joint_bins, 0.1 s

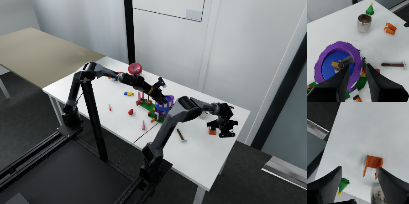R joints -27 119 -83 19 44 107, 433 -471 77, 37 5 -93, -52 84 -16, 65. L joints -54 115 -91 30 27 -38, 369 -121 170, 57 -41 -71, -58 -81 0, 31. Camera -458 -636 948, 63 45 -63, 59 -81 1

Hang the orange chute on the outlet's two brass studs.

129 128 128 132 130 130 170 128 128 128 128 128 128 78
